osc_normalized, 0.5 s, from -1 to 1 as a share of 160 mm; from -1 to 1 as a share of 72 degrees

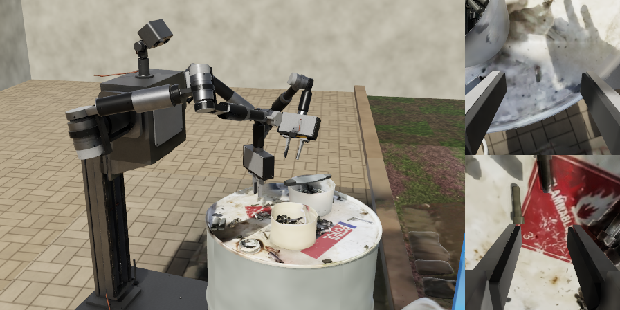R 435 11 67, 0 0 -100, 73 -69 0, 27. L 511 209 152, -9 -49 -87, -98 18 0, 44. Camera 945 -1680 856, -32 88 -34, 94 34 0

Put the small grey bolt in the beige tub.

[-0.081, 0.075, -0.060, 0.001, 0.002, 0.001, 0.32, 0.000, 0.000, 0.000, 0.000, 0.000, 0.000, -0.04]
